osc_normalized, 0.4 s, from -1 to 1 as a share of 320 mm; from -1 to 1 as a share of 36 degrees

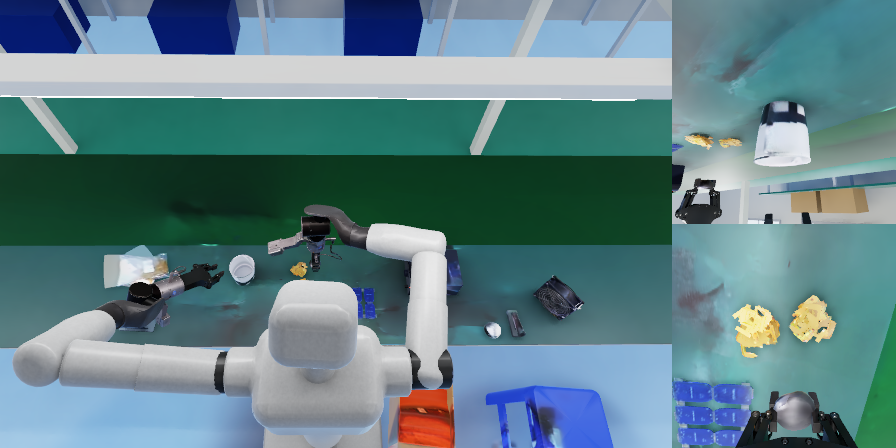R 420 23 99, 3 5 -100, 100 8 3, 27. L 366 332 162, 58 -58 -57, 70 71 0, 28. Camera -193 -18 1322, 53 -2 -85, -2 -100 2

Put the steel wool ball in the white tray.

[0.109, -0.559, 0.124, -0.180, -0.067, -0.337, 0.32, 0.000, 0.000, 0.000, 0.000, 0.000, 0.000, 0.20]
